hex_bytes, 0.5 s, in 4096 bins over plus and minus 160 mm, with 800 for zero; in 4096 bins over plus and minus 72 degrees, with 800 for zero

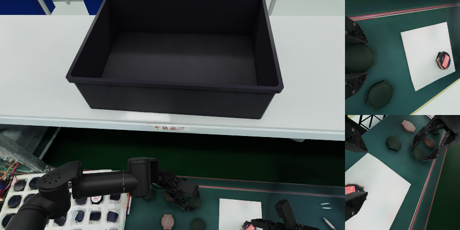R 233 938 84, -60 76 26, 75 42 50, 70. L 39 991 186, 54 80 -24, -41 0 -91, 54. Camera 1017, -5 84 54, 100 6 0

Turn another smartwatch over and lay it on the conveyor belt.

B364A382CA7F937A274B39F08B13998C1AA17BCE26
